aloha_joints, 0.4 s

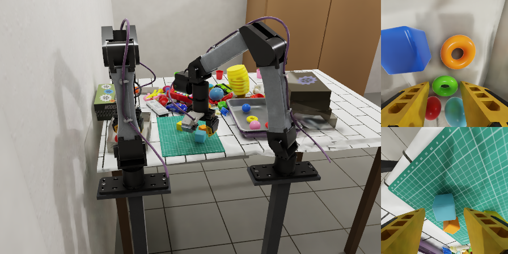R joints 45 106 70 -55 1 -101, 230 -5 39, -1 -2 -100, 57 82 -2, 63. L joints 4 102 61 -49 0 15, 294 255 18, -1 0 -100, -18 -98 0, 50. Camera -756 165 603, 87 -12 -48, -13 -99 0
[0.078, 1.787, 1.057, -0.853, -0.003, 0.260, 0.54, 0.781, 1.848, 1.221, -0.960, 0.009, -1.760, 0.67]

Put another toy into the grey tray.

[0.077, 1.788, 1.059, -0.860, -0.003, 0.259, 0.54, 0.785, 1.859, 1.181, -0.898, 0.010, -1.747, 0.68]
